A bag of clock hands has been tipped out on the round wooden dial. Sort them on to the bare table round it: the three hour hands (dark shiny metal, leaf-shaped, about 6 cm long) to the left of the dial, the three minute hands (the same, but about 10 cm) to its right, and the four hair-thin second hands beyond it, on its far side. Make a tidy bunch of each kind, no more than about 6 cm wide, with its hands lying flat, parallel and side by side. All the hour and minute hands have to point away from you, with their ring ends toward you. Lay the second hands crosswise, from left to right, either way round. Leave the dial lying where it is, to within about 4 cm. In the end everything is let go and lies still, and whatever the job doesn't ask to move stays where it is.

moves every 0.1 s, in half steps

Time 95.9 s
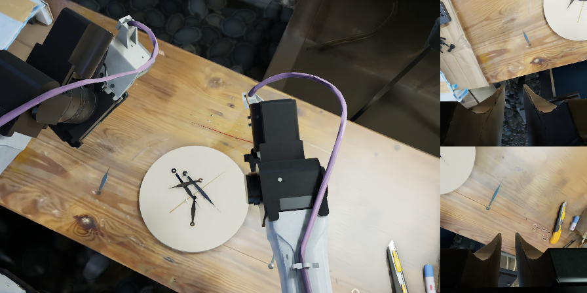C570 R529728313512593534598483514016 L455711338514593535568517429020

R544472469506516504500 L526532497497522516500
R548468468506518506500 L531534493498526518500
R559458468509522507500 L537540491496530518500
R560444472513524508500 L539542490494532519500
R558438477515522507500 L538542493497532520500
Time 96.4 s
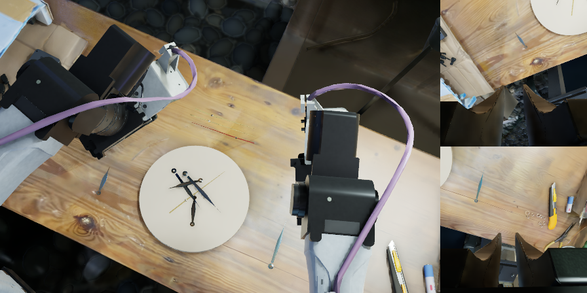C570 R542721307513593535599487496016 L463717336512595530553519417020

R556442478515520507500 L540542492496532518500
R555442476515520507500 L537542491496532518500
R554440474515520507500 L537544491496534518500
R551440477515518507500 L537542491496534518500
R550440480515518507500 L539544490496534518500
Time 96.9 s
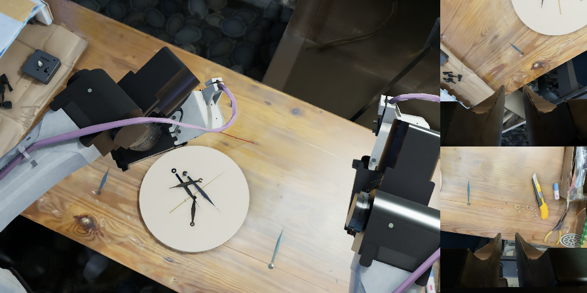C570 R555709302516590540597494475016 L472723334510596525532521408020

R550440480513518508500 L539544490495536517500
R550446484512516509500 L536544489495534517500
R530472495506508506500 L542550487493540517500
R511492502 L551558484494546519500
R497504503499494504500 L555566482492550520500
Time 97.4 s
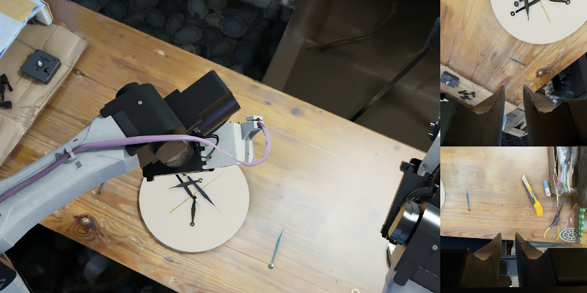C570 R563700300518588545593500463016 L482731331508598520507520402020

R498504501 L555568480490552519500
R498504501 L553568481490554519500
R498504501 L554570478489554517500
R501504502 L554572478488556515500
L551574477486556514500
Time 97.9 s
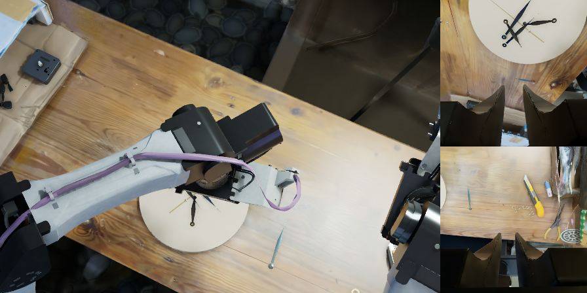C570 R562700300516588545594501465016 L493744328503599514473514405020

L548576479485556512500
L545580477485556512500
L539584478485558512500
L530586477483556512500
L519566481486544509500
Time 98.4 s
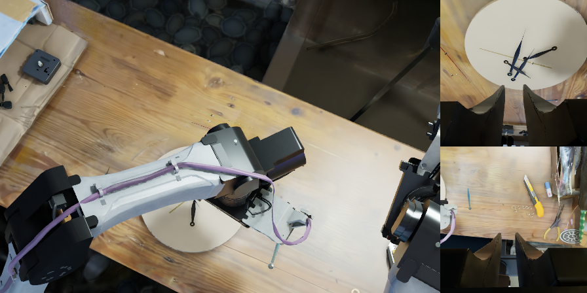C570 R563700300516588545594501466016 L501757326501600506444506417020

L511560483486542507500
L507554485488540507500
L505554483488538507500
L498554484489528506500
L499548485491518505500
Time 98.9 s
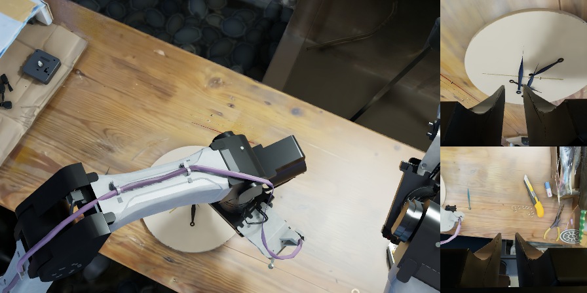C570 R563700300516588545594501466016 L503765326500600502429502430020

L497542486491512505500
L497538486493508505500
L495536485493506505500
L495536485493504505500
L495538485493504505500
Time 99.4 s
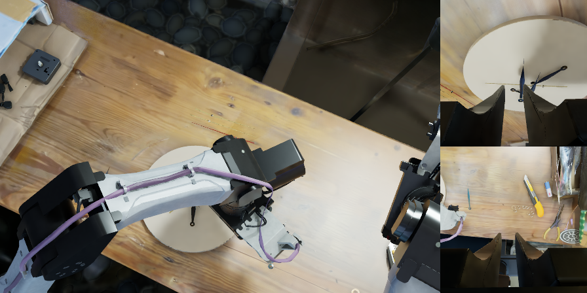C570 R563700300516588545594501466016 L503769326500600502427501432020

L495536487493504505500
L493530486493504505500
L495524487493502505500
L495520487495502504500
L495520487495502504500
L495518487495502504500
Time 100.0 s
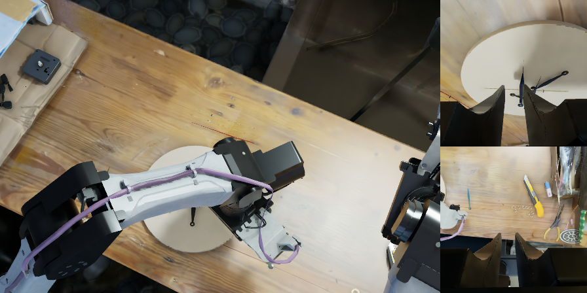C570 R563700300516588545594501466016 L503770326500600501427501432020

L495518487495502504500
L496516489495502504500
L497512491
L499506496
hold
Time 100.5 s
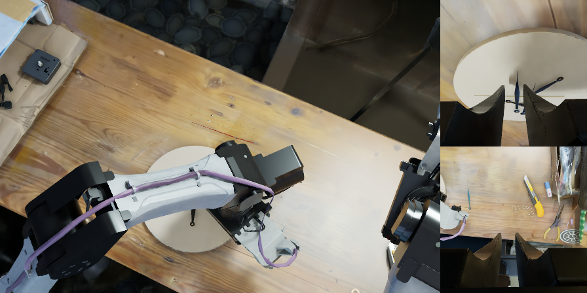C570 R563700300516588545594501466016 L502773324498600499427498432020

hold
hold
L499502496
L497506491500502500500
L495508491
L496506495
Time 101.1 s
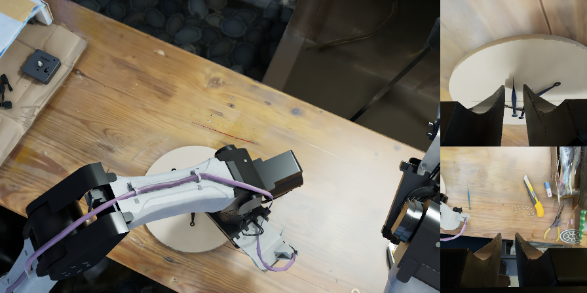C570 R563700300516588545594501466016 L502774323497600499426497433020

L500506500
L499508503
L499510503
L498512501
L496508501
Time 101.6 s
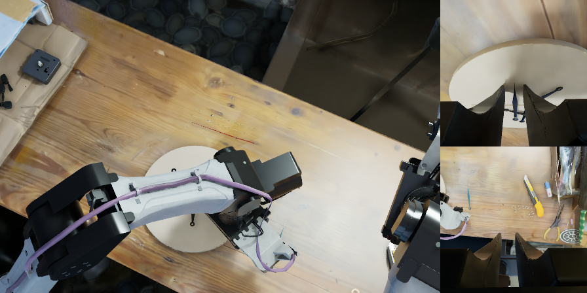C570 R563700300516588545594501466016 L502776323498600499426498433020

L496508501
L496508499
L496508499
L496508499
L496508499
L496508499
L496508499
L496508499
L496508499
L496508499
L496508499
L496508499
L496508499500500500485
L496508499501500502485
L493508498499500503494
L495508498
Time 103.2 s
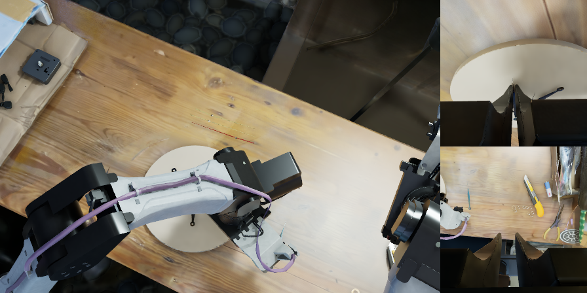C570 R563700300516588545594501466016 L502776323499600500426499433002

L495508498
L493508498
L498494501499500498500
L503480503502500493500
L503468503504500492500
L503456503505500490500
L503444503504484488500
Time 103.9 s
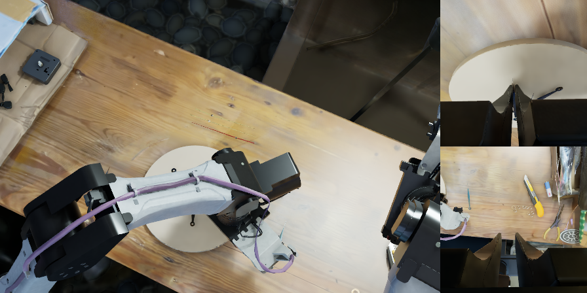C570 R563700300516588545594501466016 L502775323499600500426499433002

L503434503503468486500
L508438505503470486500
L511444507504476488500
L514448510506486487500
L517450511506490487500
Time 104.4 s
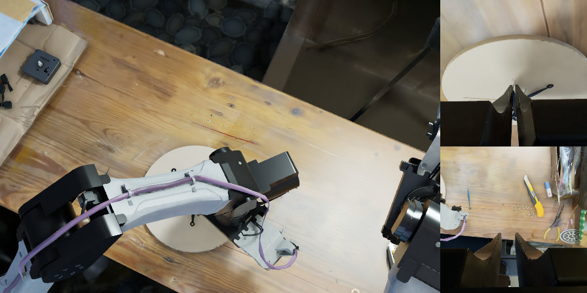C570 R563700300516588545594501466016 L501774322500600499432499426002

L517450513506492487500
L517450513506492487500
L517454513506494487500
L514468510505496490500
L506486504
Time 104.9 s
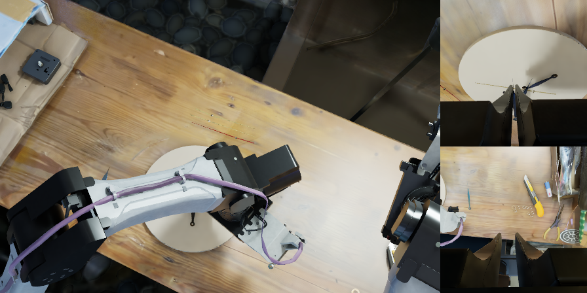C570 R563700300516588545594501466016 L503767323506600502435506425002

hold
hold
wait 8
L498504501496454499500
L498504501493406498500
L500506500490368497500
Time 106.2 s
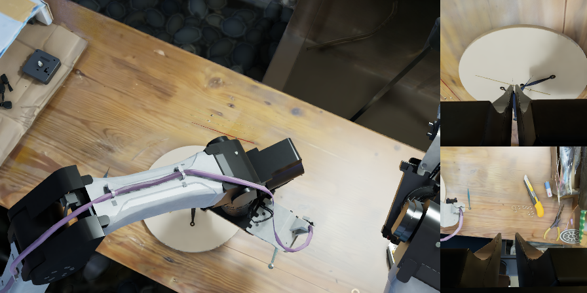C570 R563700300516588545594501466016 L504765324508600503455506411002

L494516496487348498500
L493518492485340499500
L495518491484336497500
L521514486487366500500
L545514484489396504500
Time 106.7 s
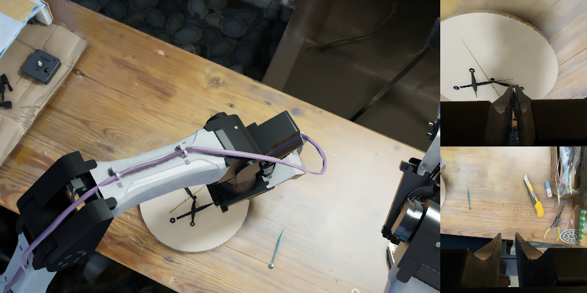C570 R563700300516588545594501466016 L504765325507600503543499410002

L564516483491420503500
L567518480493432505500
L570516475494438506500
L572516476494440506500
L572520481496442506500
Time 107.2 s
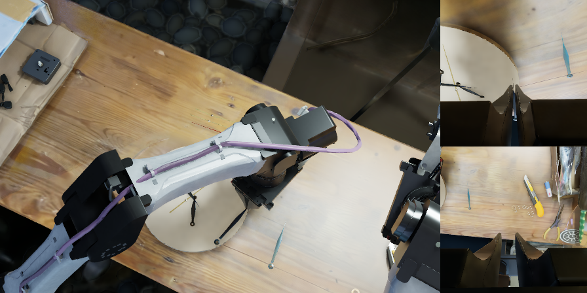C570 R563700300516588545594501466016 L518765323504600501576497435002

L569522484496442506500
L562526482496442508500
L556530484496442508500
L537544485498458507500
L519552489498474505500
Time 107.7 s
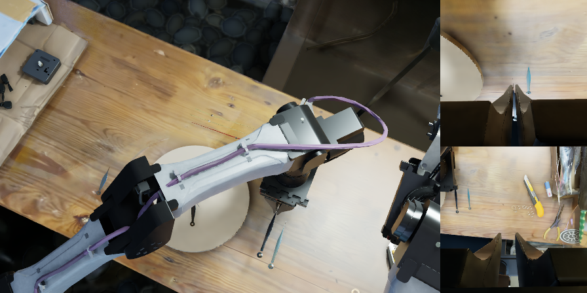C570 R563700300516588545594501466016 L528767322502600500593498462002

L507550489498488507500
L500552489498494507500
L495556487497498510500
L490558484497500510500
L488556485496500512500
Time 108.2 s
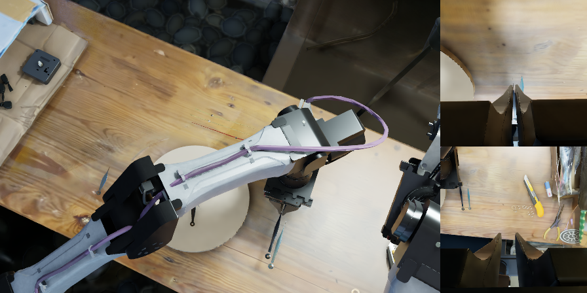C570 R563700300516588545594501466016 L530770323504600501594497466002

L486554484496502512500
L488550485497502510500
L488550485497502510500
L486544484496502512500
L486538484497502510500
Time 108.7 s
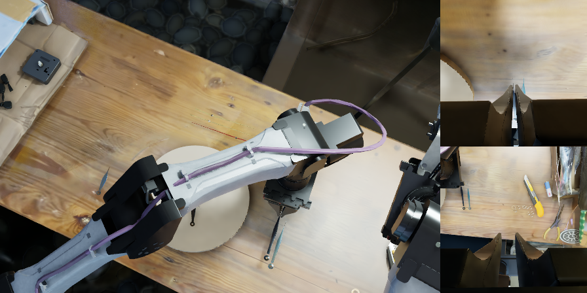C570 R563700300516588545594501466016 L530772323503600500594497466002

L488536485497502510500
L488536485497502510500
L488532485497502510500
L488532485497502510500
L489532487497502510500
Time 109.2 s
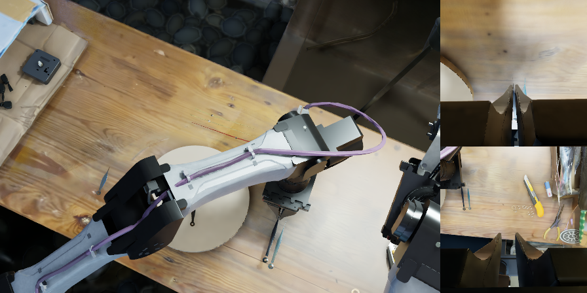C570 R563700300516588545594501466016 L529774322501600499594499466002

L492526490498500507500
L494514496
hold
hold
L503494503
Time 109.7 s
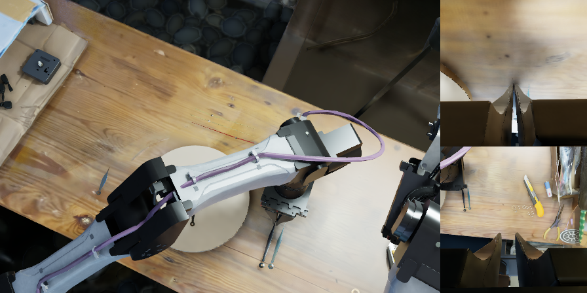C570 R563700300516588545594501466016 L528778320498600498594501466002

L503494503
L503494503
L503496503
L503496503
L503496503
L503496503
L503496503
L503496501501500497514
L503496503501500497514
L501496502500500500509
L498496501
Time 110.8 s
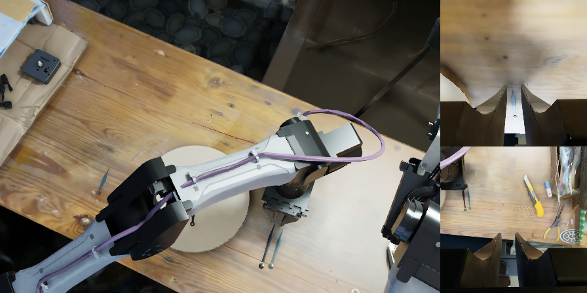C570 R563700300516588545594501466016 L529778320499600498594500466016

L500496500
L501496502
L505472502502500495500
L508448505505500490500
L506420504506500487500
L503394503508500482500
L478398504507494485509
L446418504505488490509
